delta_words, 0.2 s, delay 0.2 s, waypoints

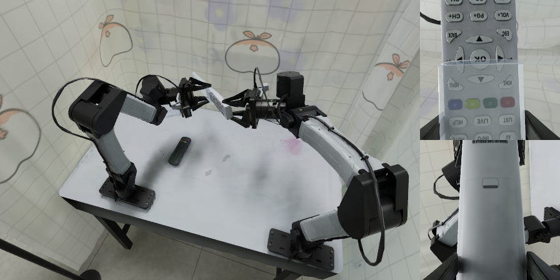R 57 486 530, -93 23 28, 19 97 -17, 47. L -3 517 641, 98 -18 -8, 16 97 -15, 51. Camera 812, 0 77 64, 100 -1 0

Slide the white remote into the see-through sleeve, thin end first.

R left 6 down 2 away 12 ccw 1 close 45 L right 3 up 2 near 11 tipaway 0 close 41
